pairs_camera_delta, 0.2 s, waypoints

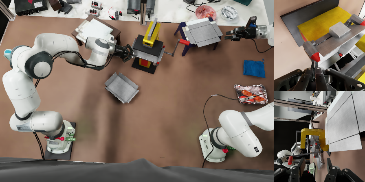R 621 -383 1227, -96 2 28, 28 28 92, 52. L -13 -251 1270, 86 14 50, 30 -92 -25, 3. Camera 1286, 2 -35 -94

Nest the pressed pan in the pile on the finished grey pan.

R: position x=+17 y=+11 z=+31 rotation rx=-4.7 ry=-0.9 rz=-2.4 grip=-1 | L: position x=-1 y=+0 z=-6 rotation rx=-0.4 ry=+0.5 rz=+0.3 grip=-3
